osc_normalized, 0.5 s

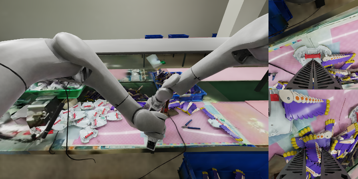R 626 -73 32, 43 19 -88, 39 84 37, 51. L 475 -101 32, 56 -16 -81, 36 93 6, 0. Base. Camera 41 25 618, 84 0 -54, -1 -100 -2

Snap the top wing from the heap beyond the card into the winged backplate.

[-0.091, 0.022, 0.151, -0.008, -0.088, 0.244, 1.00, 0.002, 0.000, 0.000, 0.000, 0.000, 0.000, 1.00, 0.000, 0.000, -0.003]
